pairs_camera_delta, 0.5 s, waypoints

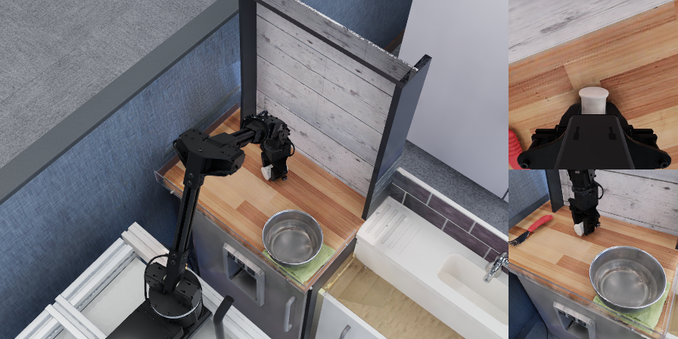R 40 0 1393, 2 54 84, 49 73 -48, 25. Camera 1181, -1 -55 -84

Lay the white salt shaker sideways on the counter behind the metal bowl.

position x=+8 y=-21 z=-45 rotation rx=+0.1 ry=+0.3 rz=+0.4 grip=-25
